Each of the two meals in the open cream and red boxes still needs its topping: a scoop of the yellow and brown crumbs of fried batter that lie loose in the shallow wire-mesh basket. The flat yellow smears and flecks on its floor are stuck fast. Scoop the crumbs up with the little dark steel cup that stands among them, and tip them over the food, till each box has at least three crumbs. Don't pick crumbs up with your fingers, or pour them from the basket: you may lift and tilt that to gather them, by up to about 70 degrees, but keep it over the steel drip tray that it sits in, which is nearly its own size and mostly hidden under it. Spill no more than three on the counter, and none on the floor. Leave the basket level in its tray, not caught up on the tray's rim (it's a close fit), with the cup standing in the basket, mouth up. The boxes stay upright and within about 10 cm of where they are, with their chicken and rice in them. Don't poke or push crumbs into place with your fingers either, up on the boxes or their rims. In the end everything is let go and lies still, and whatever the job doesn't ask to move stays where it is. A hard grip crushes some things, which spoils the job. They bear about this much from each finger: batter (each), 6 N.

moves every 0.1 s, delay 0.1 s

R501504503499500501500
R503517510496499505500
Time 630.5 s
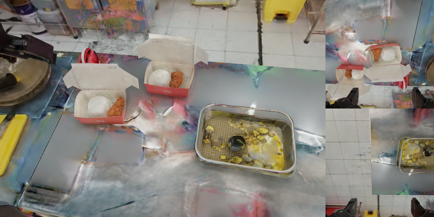C556 R606585306510588546402501520087 L425586341509588547401501517088

R505537521492498510500
R504562533486497516500
R500588544480496520500
R492613551474496523500
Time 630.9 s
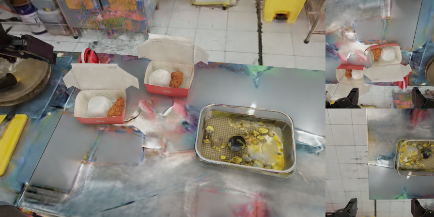C556 R607592311503591541402495519087 L425586341509588547401501517088

R490595541478496519500
R479609541474496519500
R468621537471495518500
R471598528476496514500
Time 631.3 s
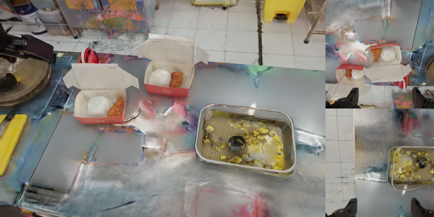C556 R604620323484597519404480518087 L425586341509588547401501517088

R462610524473495513500
R455613517472494511500
R449616510471494510500
R459591505477495507500
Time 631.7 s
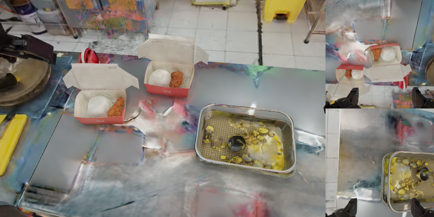C556 R597643328474597499405474519087 L425586341509588547401501517088

R462580500480495505500
R470559498485496504500
R479540497490497502500
R487525498494498502500
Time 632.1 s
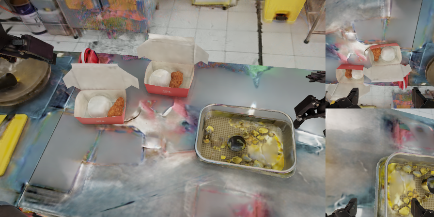C556 R587664329469593480406473520087 L425586341509588547401501517088

R493514498497499501500
R496507499
R498504499
R498502499
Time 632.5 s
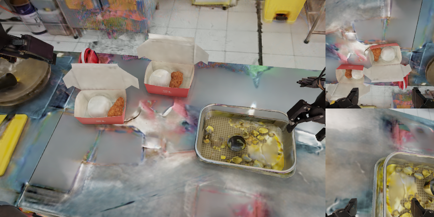C556 R585667329469592478406473520087 L425586341509588547401501517088

R499502499
hold
hold
hold
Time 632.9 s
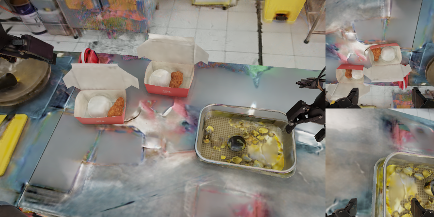C556 R585668328469592477406473520087 L425586341509588547401501517088

L502501502500501501500
L508505506500505503500
L518511513500510506500
L531518522501518510500
L545527529501525515500
L560535534501532519500
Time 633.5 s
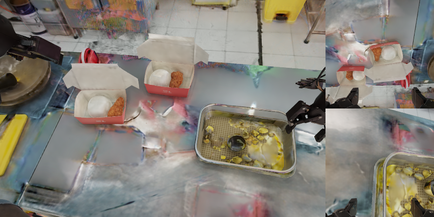C556 R585668328469592477406473520087 L430589344508588546404495527088

L574544537502539523500
L588552536502545527500
L601560533503551530500
L612567526504556533500
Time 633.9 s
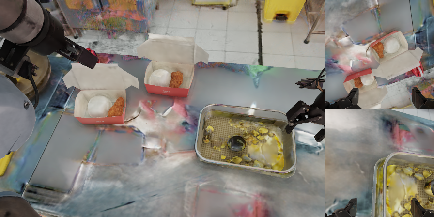C556 R585668328469592477406473520087 L445598352506589545417480552088

L589553517503544526500
L594558509504547527500
L600563501505550529500
L612571492506556532500
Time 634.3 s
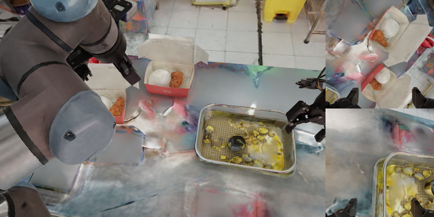C556 R585668328469592477406473520087 L471614358503589545457460581088

L590558490505545526500
L594563481506549528500
L595566471507551530500
L601572461509556533500
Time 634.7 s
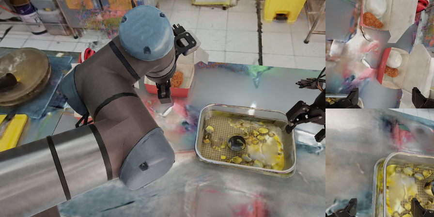C556 R585668328469592477406473520087 L495629355501587548504452587088

L580558466508545526500
L578560459509546527500
L575560453509546527500
L575563446510548529500
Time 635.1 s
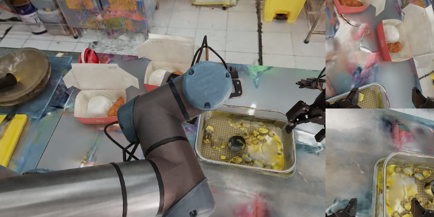C556 R585668328469592477406473520087 L516644347502584554549452573088

L572563441511549530500
L565559439511546529500
L555553442511542526500
L544545448510536522500
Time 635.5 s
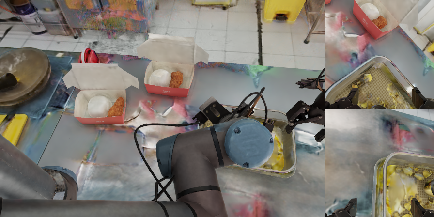C556 R585668328469592477406473520087 L533659333504580560583464543088

L534536457509529518500
L523526469506521513500
L515517480504514508500
L508510488502508505500
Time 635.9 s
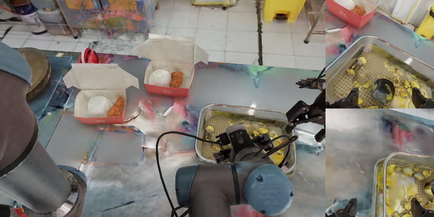C556 R585668328469592477406473520087 L540666324507577563594473522088

L504506494501504503500
L502503497
L501502498
hold
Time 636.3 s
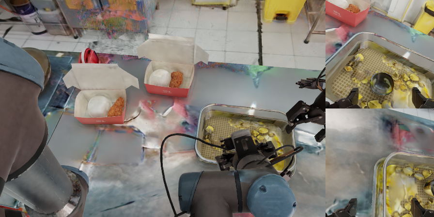C556 R585668328469592477406473520087 L541668322508577564596476517088

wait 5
R500500500 L500501501501502500500
R499501500 L500502502502504501500
R498503499500500500488 L500505505504509502500
R498505499500500500488 L499507507506514504500
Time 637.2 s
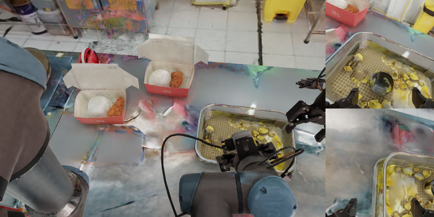C556 R585668328469592477406473520087 L542669322509576565596477514088

R497508498499500500477 L499510509508519506500
R495510496499501500477 L499512510510523507500
R494512494499501500478 L499514511511525508494
R494513494499501500478 L499515511512527508494
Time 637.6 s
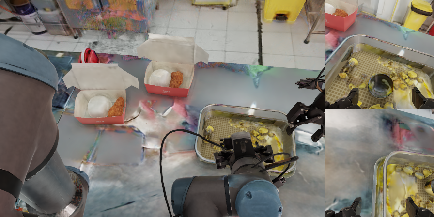C556 R585669329469592478406473520070 L542671324515573567598480500088

R494514494499500500479 L499515512511526508493
R494515494499500500480 L499515513511525508490
R494516494499500501481 L500515515510523507500
R494516494499500501483 L502515516510521507500
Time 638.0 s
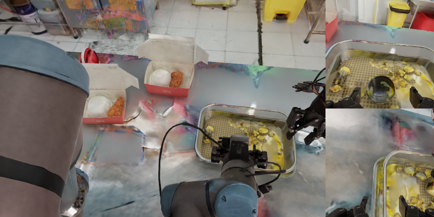C556 R583672328469593478406473520044 L542675327526567569596489474081

R494516494499500501487 L503514515508518506500
R493516494499500500488 L504514515507515505500
R494514494499500500495 L504512513504510503500
R494513495499500500495 L504511512503507502500
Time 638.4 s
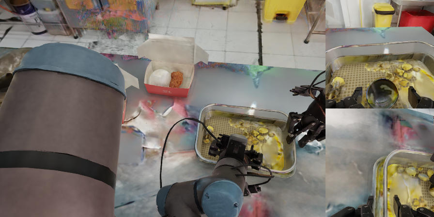C556 R582675327469592478406473520031 L543678331534564569591496460077

R495510495 L503508509501504501500
R496508496 L503506507
R497506496 L501504505
R498505497 L501502503
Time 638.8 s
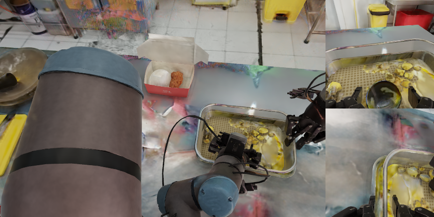C556 R582677326469592478406473520030 L544680333535563569590497457077

R498504497500500501469 L500501502500500500460
R498504497500500501469 L500501502500500500460
R498503497500500500469 L500501501500500500460
R499502498500500500470
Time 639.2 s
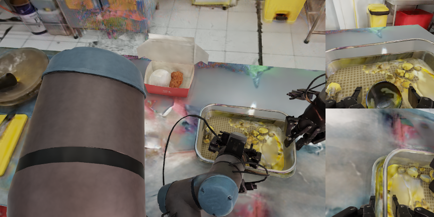C556 R581677326469592478406473520013 L544680333535563569590497456063

R500501499500500500487 L500500501500500500460
L500500500500500500460
L500498500500500500460
L500496500500500500460
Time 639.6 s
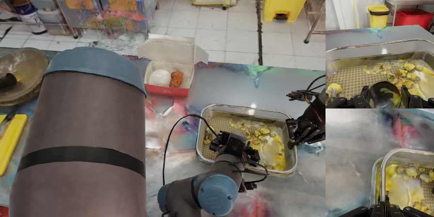C556 R581678326469592478406473520004 L544680333536563569590497456057

R500497500 L499491500499499500490
R500496500 L499486500498498500490
R500492500 L498482499494496498490
R500489500 L497480499491493497490
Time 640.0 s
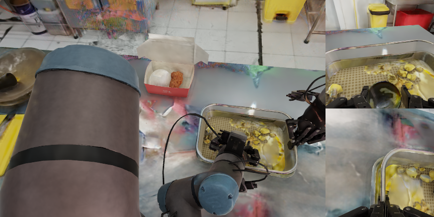C556 R581678325469592477406473520004 L544678333535564568590497457057

R501486501 L496479499488491496490
R501484502 L496479499486490496490
R502483503 L495479498485489496490
R502482504 L495479498484489496490
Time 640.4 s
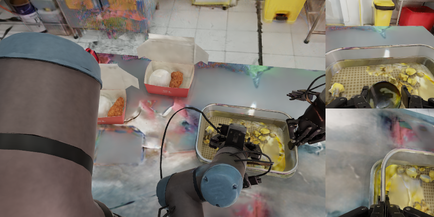C556 R581675325468592477406473521004 L543674333532570564593490465057

R502482504 L495478498484489495490
R502482504 L495478498484489495490
R502484503 L496481498486490496490
R502485503 L496483499488492496490
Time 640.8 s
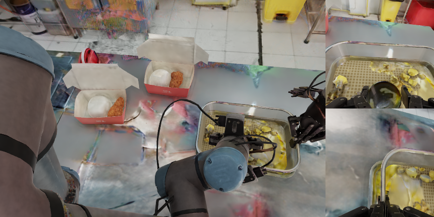C556 R581673325468592477406473520004 L542670333529576558595483474057

R502489503 L497488499492494498490
R502491503 L498492500495496498490
R502493503 L499495500497498499490
R502495503 L500497500
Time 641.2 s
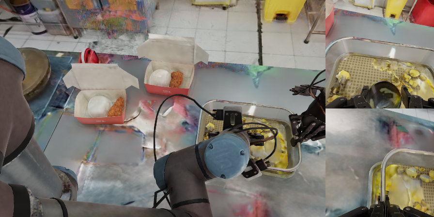C556 R581670325468592477406473520004 L541667332528580553596479481057

R502495503 L500497500
R502496503 L501498500
R502496503 L501498500
R501497502
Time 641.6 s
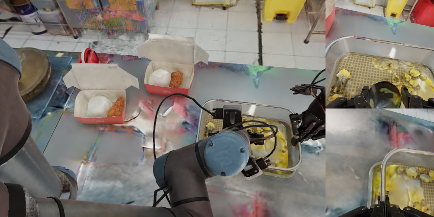C556 R581670325468592477406473520004 L541667332528580552596479481057

R501498502
hold
hold
hold
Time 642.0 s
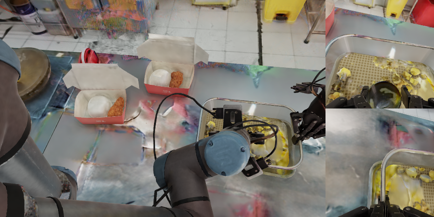C556 R581669326469592478406473520004 L541666332528580552596479481057

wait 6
R499500499 L499500499500498499490
R499498499502500499496 L498499499499496498490
R499493499505500499496 L495496499498491495490
R498489499509500498496 L493493499496486492490
R498484499514500497496 L491489499494481489490
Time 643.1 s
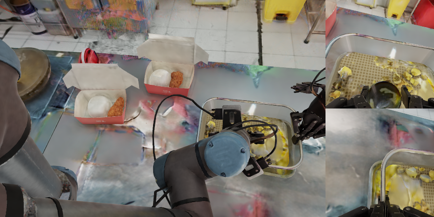C556 R581668326469593480406473520004 L541666332528580553596476486057

R499481499518500496496 L490488499493477487490
R499480498523500494496 L489486499493475485490
R499479498526500494496 L488486499492473484490
R499480497529500493496 L488486499492473484490
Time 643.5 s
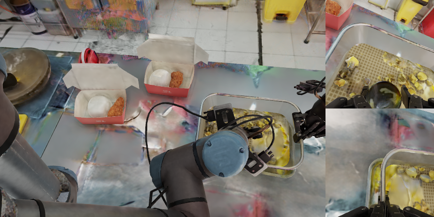C556 R581664326473596495405474516004 L538663332526580554594465506057

R499481497531500493496 L488486499492473483490
R500483497532500493496 L488486499493472483490
R500484497533500493496 L488486499493472483490
R499485497530500492496 L488487499493472483490
